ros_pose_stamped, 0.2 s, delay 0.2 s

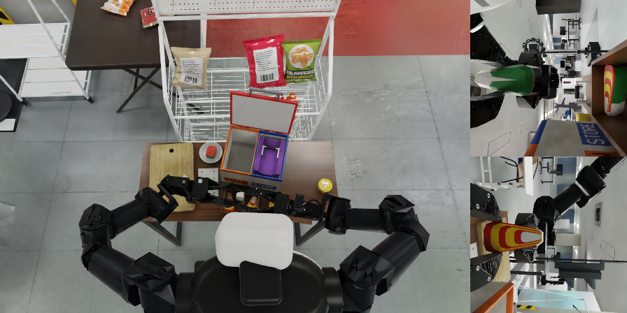R 315 20 180, 21 98 0, 98 -21 3, 46. L 317 32 210, -21 -98 1, 98 -21 -1, 37. Camera 9 43 1347, 38 0 -93, -3 -100 -1
right_pose: {position: {x: 0.3146, y: 0.0197, z: 0.1802}, orientation: {x: -0.543, y: -0.455, z: -0.557, w: 0.434}}
right_gripper: {position: 0.0463}
left_pose: {position: {x: 0.3169, y: 0.0323, z: 0.2098}, orientation: {x: 0.546, y: 0.445, z: -0.553, w: 0.446}}
left_gripper: {position: 0.0366}

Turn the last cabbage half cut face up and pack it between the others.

right_pose: {position: {x: 0.3145, y: 0.0197, z: 0.1801}, orientation: {x: -0.544, y: -0.455, z: -0.556, w: 0.434}}
right_gripper: {position: 0.0418}
left_pose: {position: {x: 0.3169, y: 0.0323, z: 0.2098}, orientation: {x: 0.546, y: 0.444, z: -0.553, w: 0.446}}
left_gripper: {position: 0.0566}
